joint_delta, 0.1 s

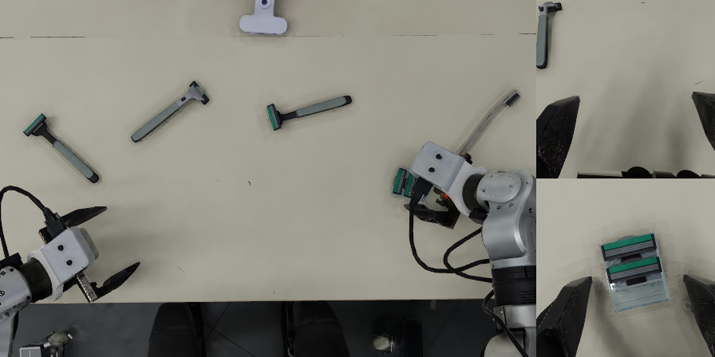R joints -31 -58 17 18 5 24 69, 302 -252 18, 24 43 -87, 87 -50 -1, 67. L joints 11 52 13 -24 -21 20 -56, 228 176 69, 45 -69 -57, -86 -50 -8, 82. Camera 159 -31 852, 19 0 -98, -2 -100 0

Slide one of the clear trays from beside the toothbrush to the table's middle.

R501505504500499499498499
